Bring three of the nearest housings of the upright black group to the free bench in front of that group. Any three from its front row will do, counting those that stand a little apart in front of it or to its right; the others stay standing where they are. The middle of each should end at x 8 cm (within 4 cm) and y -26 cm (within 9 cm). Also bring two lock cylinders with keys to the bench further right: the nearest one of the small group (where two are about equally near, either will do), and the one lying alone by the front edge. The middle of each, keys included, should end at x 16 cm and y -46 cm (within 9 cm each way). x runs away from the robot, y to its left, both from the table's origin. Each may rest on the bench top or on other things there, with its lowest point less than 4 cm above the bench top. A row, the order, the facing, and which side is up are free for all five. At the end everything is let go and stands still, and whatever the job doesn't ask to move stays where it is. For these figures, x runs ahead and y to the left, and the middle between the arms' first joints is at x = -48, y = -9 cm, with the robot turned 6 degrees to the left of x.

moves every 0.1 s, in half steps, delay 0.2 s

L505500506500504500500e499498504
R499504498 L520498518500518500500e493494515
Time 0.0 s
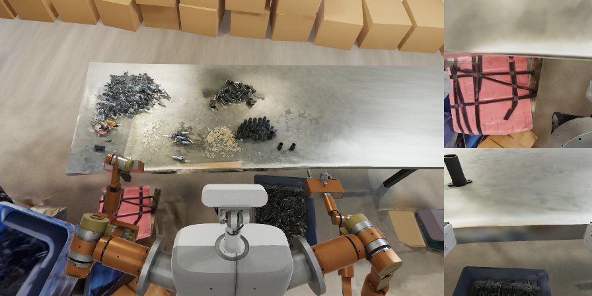C561 R628812393501538593600500499084e634798241 L396812386499596527600500502084e389806314

R499504498 L542494535501536502500e489488530
L560490551503552503500e483480543
L575490558503564503500e480472554
L585490557503572505500e475466562
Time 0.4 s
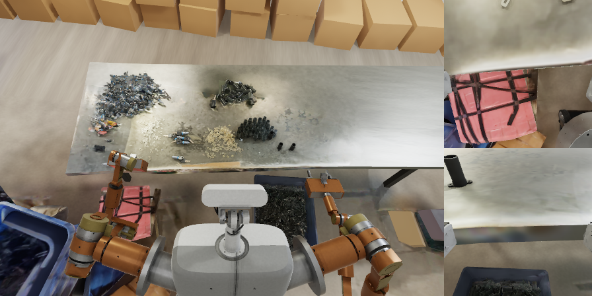C561 R628812393501538593600500499084e634798241 L401811390502596527599501489084e388804316

L589492552502576507500e474460567
L588494547501580504500e472452571
L583498537499580504500e471448569
L574500531497576503500e469444568
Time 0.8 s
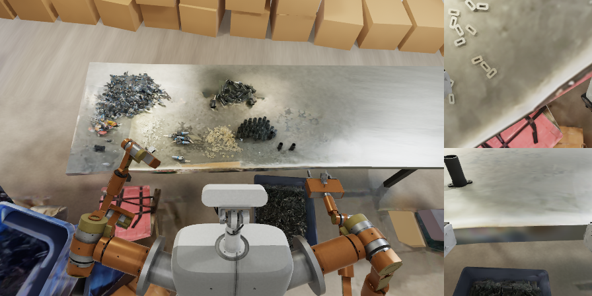C561 R628812393501538593600500499084e634798241 L421810403514596524575505434084e383796331

L562502523496572501500e471442562
L549504517496564499500e473444555
L538502513497554497500e473444548
L526502510495546496500e475446543
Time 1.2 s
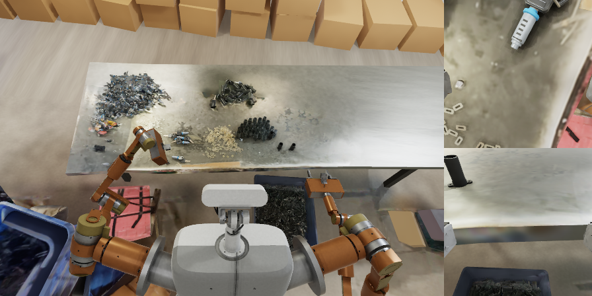C561 R628812393501538593600500499084e634798241 L437810408523597511527504404084e377785344

L516502511495538496500e479452535
L510500509495530494500e484462526
L504498507497520495500e486472519
L501498504499510498500e491484510
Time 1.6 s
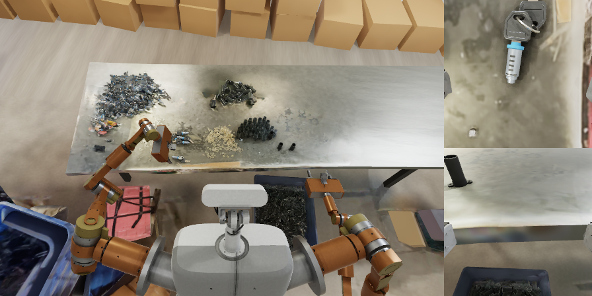C561 R628812393501538593600500499084e634798241 L443811410527596499494501400084e372775353

Le497494503
hold
hold
hold
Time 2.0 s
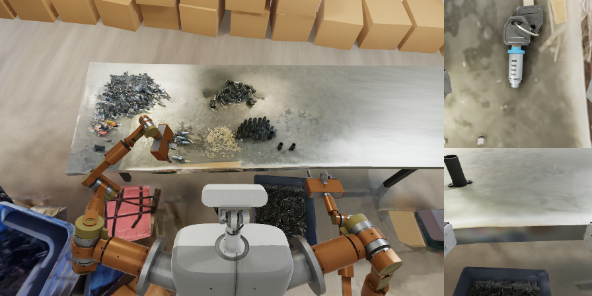C561 R628812393501538593600500499084e634798241 L443811411528596496487500401084e371771355

hold
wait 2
L501508502500502500472
L506518502500504500472
L506522500500504500467
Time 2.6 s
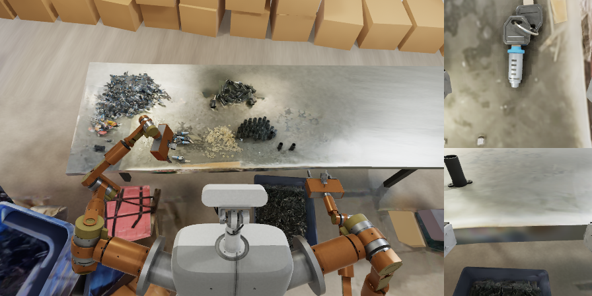C561 R628812393501538593600500499084e634798241 L443811410529596496486500401084e371771355

L506522500500504500474
L506522500500502500491
L506520500
L504516499
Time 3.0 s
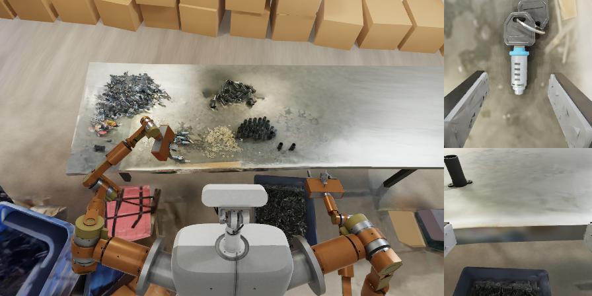C561 R628812393501538593600500499084e634798241 L444815411529596495484500401035e372772355

L502512499
L502508499
L500506500
L500504500500500500474
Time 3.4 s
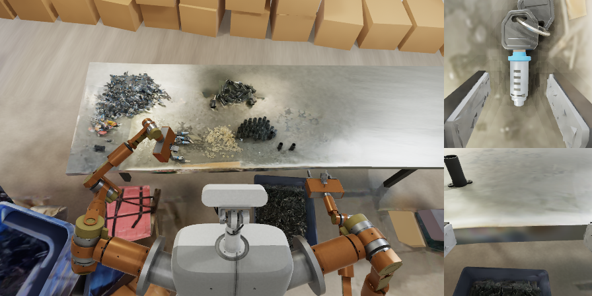C561 R628812393501538593600500499084e634798241 L445818411529596495484500401034e372773354

L500502500500500500474
L500500500500500500493
hold
hold
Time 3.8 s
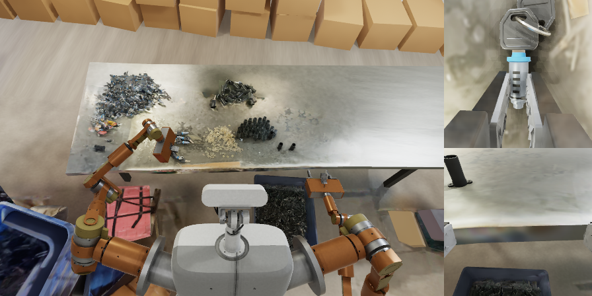C561 R628812393501538593600500499084e634798241 L445819411529596495484500401008e372774354

hold
L500488500
L500476500
L500472500
L500472500
L500474500
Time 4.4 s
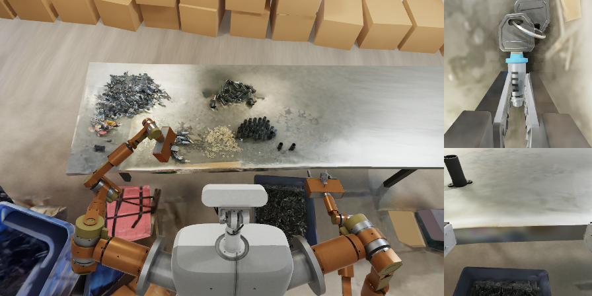C561 R628812393501538593600500499084e634798241 L446816411528596495483500401007e373773354

L501472502
L501472502
L500474500
L500472500
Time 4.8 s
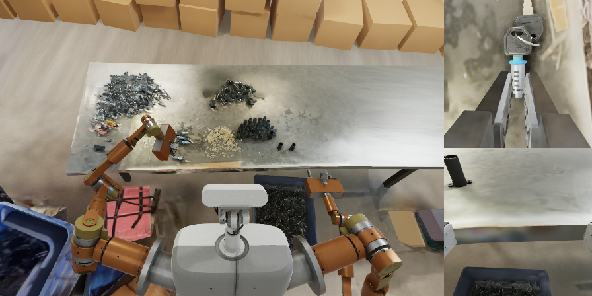C561 R628812393501538593600500499084e634798241 L446811411529596495483500401006e373771356

L500470500
L500472500
L500472500
L502480501
